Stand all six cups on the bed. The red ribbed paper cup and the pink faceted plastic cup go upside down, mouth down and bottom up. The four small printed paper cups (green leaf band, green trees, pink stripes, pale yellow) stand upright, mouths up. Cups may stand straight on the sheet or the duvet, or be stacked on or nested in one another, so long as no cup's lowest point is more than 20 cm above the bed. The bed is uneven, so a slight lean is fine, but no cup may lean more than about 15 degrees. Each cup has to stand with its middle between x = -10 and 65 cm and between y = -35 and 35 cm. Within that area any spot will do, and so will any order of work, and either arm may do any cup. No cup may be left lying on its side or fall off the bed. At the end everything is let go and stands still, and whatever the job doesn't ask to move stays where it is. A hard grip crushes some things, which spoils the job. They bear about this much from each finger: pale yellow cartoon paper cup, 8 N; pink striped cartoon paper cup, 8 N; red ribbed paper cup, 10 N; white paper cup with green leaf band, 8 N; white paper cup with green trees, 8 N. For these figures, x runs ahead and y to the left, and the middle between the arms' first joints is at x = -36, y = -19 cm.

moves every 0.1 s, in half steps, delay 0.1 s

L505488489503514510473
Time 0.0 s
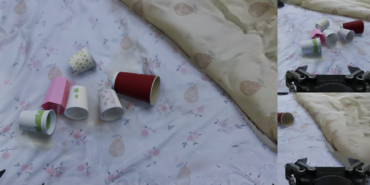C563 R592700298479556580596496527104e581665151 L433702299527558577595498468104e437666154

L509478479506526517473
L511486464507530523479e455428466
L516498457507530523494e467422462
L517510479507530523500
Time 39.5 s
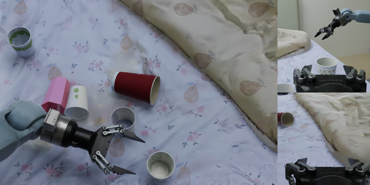C563 R592700298479556580596496527104e581665151 L504703308595516472472501404083e389640269

L502496502
L502496502
L500496502
hold
hold
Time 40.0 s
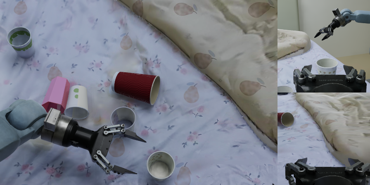C563 R592700298479556580596496527104e581665151 L504702309595516472471501404083e389640269

hold
hold
L493472521500500502513
L486442542502500502513
L479440566509496509510
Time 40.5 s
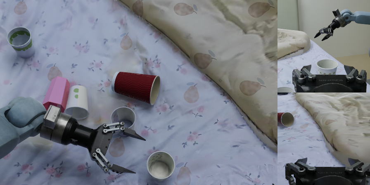C563 R592700298479556580596496527104e581665151 L503699310594517471471500404089e388638270

L475460570514496516500
L475468570515496518500e499478506
L486478546510498511500e501492504
L485486551510498511495
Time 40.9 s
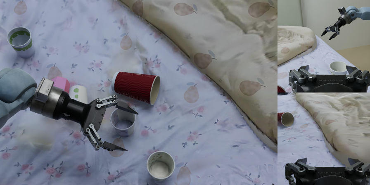C563 R592700298479556580596496527104e581665151 L499691322593528475472505404096e388632271

L478496560513498518495
L474486578515496520495
L483488553510496511500
L483496551510498511500
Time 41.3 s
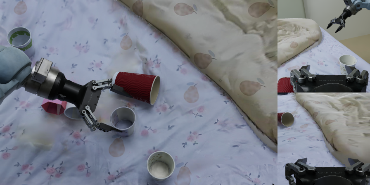C563 R592700298479556580596496527104e581665151 L495689333589540478473509404091e389629275

L476506560510498517500
L474500578515496520500
L481500553510496513500
L482508549510498513500
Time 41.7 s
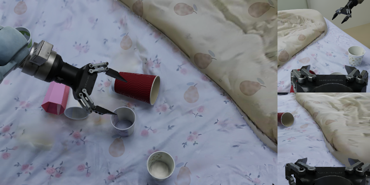C563 R592700298479556580596496527104e581665151 L492689344585550483473513405090e392626279

L476520560510498517500
L476516574513496518500
L481510549508496513500
L484518543508496513500
